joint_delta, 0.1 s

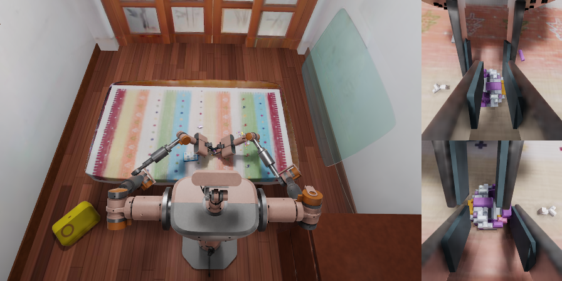R joints 138 -83 -131 -52 77 74 -74, 486 -21 17, -4 71 -70, 100 6 0, 35. L joints -118 -87 142 -83 -52 65 41, 480 -4 47, 0 -69 -73, -100 -3 3, 17. Camera -184 26 1425, 48 -1 -88, 1 -100 2

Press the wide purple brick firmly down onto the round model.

R500500500500500500500493 L504502502497506494501499
